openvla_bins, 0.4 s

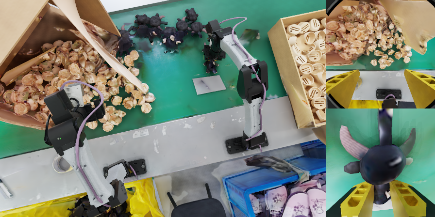R 249 -260 1149, 1 16 99, 100 1 -1, 28. L -284 -6 801, -11 -30 95, 98 -21 5, 94. Camera 1094, 0 -16 -99

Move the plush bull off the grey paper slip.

128 128 128 128 128 128 65 128 128 128 128 128 128 255
